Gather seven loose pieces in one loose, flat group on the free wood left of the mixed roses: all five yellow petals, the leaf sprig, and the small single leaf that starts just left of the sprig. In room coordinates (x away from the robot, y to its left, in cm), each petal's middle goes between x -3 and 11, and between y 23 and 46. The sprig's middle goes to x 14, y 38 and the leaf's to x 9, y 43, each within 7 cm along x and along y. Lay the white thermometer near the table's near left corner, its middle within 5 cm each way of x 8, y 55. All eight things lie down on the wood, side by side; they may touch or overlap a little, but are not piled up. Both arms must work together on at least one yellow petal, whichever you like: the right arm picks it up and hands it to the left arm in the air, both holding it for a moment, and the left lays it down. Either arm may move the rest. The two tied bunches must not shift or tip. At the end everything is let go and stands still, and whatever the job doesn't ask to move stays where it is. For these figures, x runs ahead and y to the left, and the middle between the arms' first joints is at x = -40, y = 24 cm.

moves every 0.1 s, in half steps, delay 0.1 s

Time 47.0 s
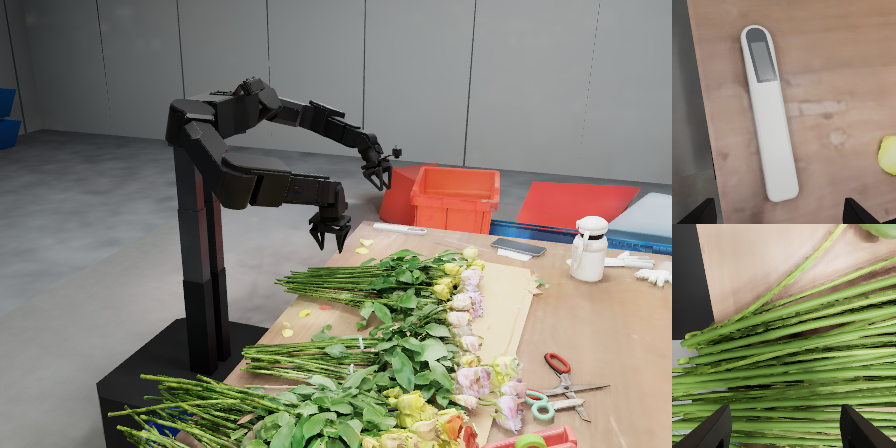C520 R495668668504599510593500462051e440593615 L543658782536585462450483415059e484602863

R458496347491490499500
R457502348492488501500
R457508348491490499500
R460516351493490498500e429510481
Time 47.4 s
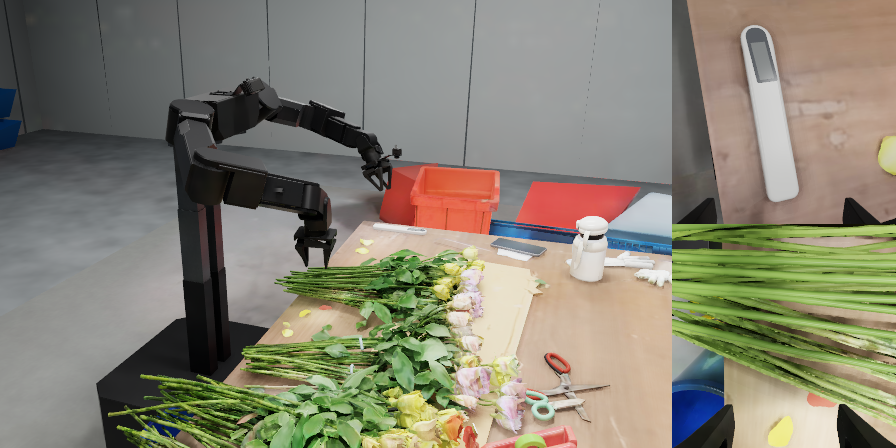C520 R485670643502600506598500478049e426589609 L543658782536585462450483415059e484602863

R455522355494490500500e434520484
R456534363496492500500
R455536365496490500500
R458530387497494499500
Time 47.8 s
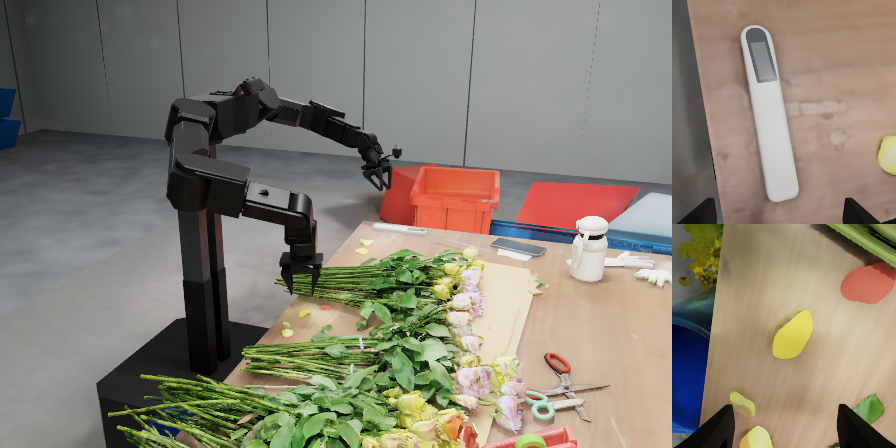C520 R477678616501600502600500493049e417592607 L543658782536585462450483415059e484602863

R460526404496494501500
R467518423494494502500
R468512437495498504500
R485494454
